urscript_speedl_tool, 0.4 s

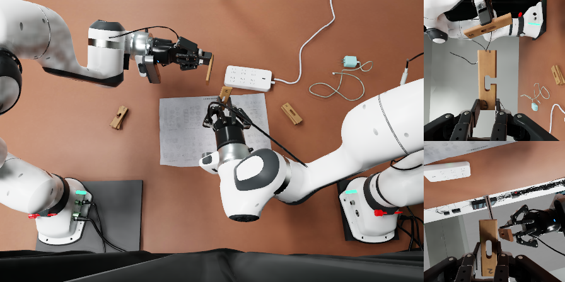R 43 780 392, -10 27 96, -98 -22 -4, 27. L -4 789 541, 99 0 -17, 0 100 -3, 27. Camera 1102, 1 94 33, 100 -1 0

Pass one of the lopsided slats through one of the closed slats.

speedl(in_tool([-0.025, 0.053, 0.023, 0.00, -0.11, -0.23]), a=5) # right
rq_move(255) # right
speedl(in_tool([0.000, 0.000, 0.000, 0.00, 0.00, 0.00]), a=5) # left
rq_move(254) # left
